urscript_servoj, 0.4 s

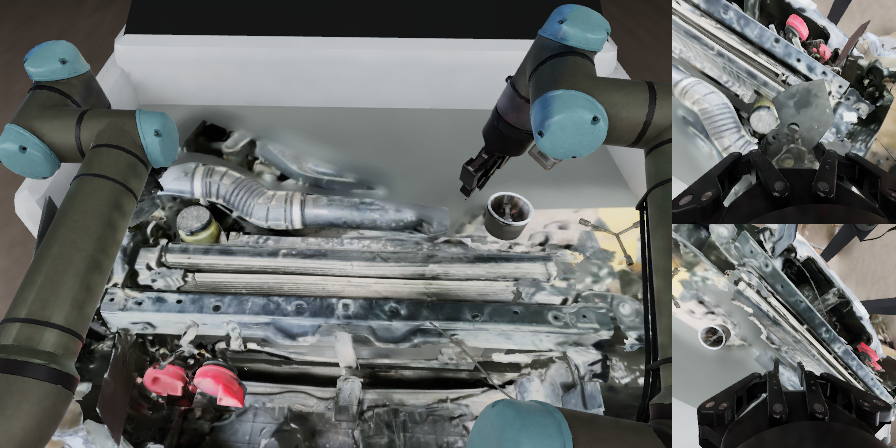R joints 80 -68 50 -77 -79 -51, 673 -231 387, 11 18 -98, -69 73 5, 31. L joints 88 -66 58 -91 -92 -34, 705 404 312, 14 -3 -99, -53 84 -10, 72. Camera 79 -9 953, 66 2 -75, 4 -100 0
servoj([1.4033, -1.1934, 0.8749, -1.3464, -1.3814, -0.8976]) # right
rq_move(163) # right
servoj([1.5313, -1.1505, 1.0081, -1.5830, -1.6016, -0.5974]) # left
rq_move(44) # left

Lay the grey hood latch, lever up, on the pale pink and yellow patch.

servoj([1.5583, -1.2217, 0.7860, -1.1718, -1.4230, -1.0118]) # right
rq_move(162) # right
servoj([1.3901, -1.2530, 1.1788, -1.6947, -1.6628, -0.3602]) # left
rq_move(159) # left
